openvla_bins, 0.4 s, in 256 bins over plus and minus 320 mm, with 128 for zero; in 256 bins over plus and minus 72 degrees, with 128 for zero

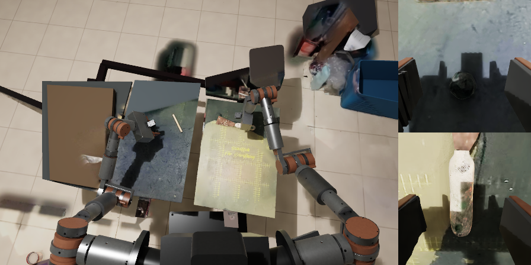R 232 -58 1360, 1 32 95, 16 -94 32, 53. L -228 -19 1351, 49 7 87, 40 87 -30, 56. Camera 1346, -1 -32 -95

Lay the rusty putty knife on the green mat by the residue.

done
